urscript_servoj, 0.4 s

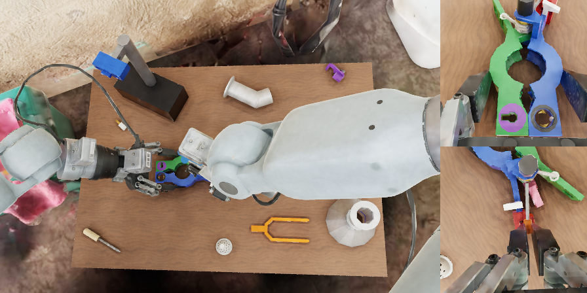R joints 11 49 -100 108 81 -34 19, 297 -114 136, 8 17 -98, 89 -45 -1, 7. L joints 52 -55 19 -82 -3 2 44, 320 -18 115, 3 -77 -64, -100 -4 0, 63. Camera 147 -199 967, 26 11 -96, 3 -99 -11
servoj([0.1961, 0.8616, -1.7387, 1.8788, 1.4065, -0.5995, 0.3387]) # right
rq_move(238) # right
servoj([0.9075, -0.9666, 0.3391, -1.4327, -0.0567, 0.0424, 0.7756]) # left
rq_move(96) # left

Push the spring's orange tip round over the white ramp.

servoj([0.2235, 0.8944, -1.7898, 1.8978, 1.5123, -0.5463, 0.4369]) # right
rq_move(255) # right
servoj([0.9256, -0.9681, 0.3348, -1.4479, -0.0565, 0.0641, 0.7494]) # left
rq_move(131) # left
